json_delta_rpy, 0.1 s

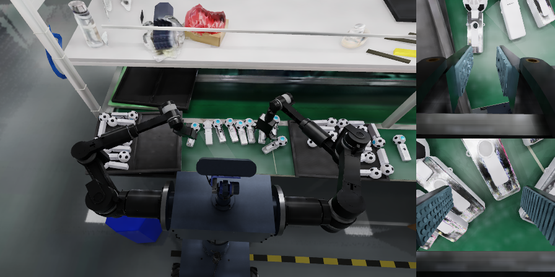R 564 -249 72, 12 1 -99, -59 -80 -8, 73. L 461 172 198, 37 -8 -93, -21 -98 0, 26. Camera -199 33 1321, 50 3 -86, 5 -100 -1

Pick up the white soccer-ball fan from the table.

{"right": {"position": {"x": -11.3, "y": -20.4, "z": 0.7}, "rotation": {"roll": 0.3, "pitch": 1.8, "yaw": -5.8}, "grip": 0.89}, "left": {"grip": 0.34}}
